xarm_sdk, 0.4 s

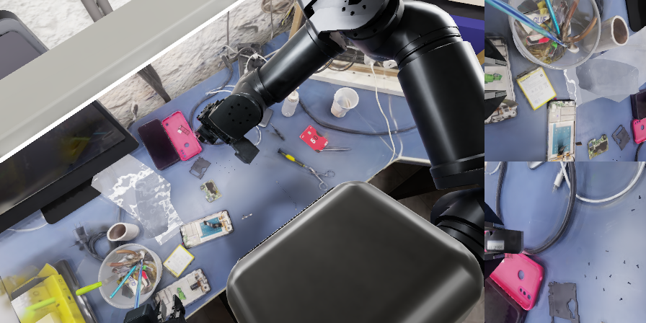R 479 -52 90, 43 13 -90, -30 95 -1, 24. L 134 263 138, 51 -14 -85, -25 -97 0, 26. Camera 162 33 853, 22 -15 -96, -58 -82 0
right.set_servo_cartesian([479.5, -52.5, 89.6, -179.6, 26.5, -162.2])
right.set_gripper_position(191)
left.set_servo_cartesian([133.8, 262.9, 138.1, 179.8, -31.7, -14.6])
left.set_gripper_position(206)

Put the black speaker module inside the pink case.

right.set_servo_cartesian([504.2, -4.3, 80.1, -180.2, 26.7, -164.0])
right.set_gripper_position(0)
left.set_servo_cartesian([133.0, 264.0, 137.5, 180.0, -31.5, -15.0])
left.set_gripper_position(200)
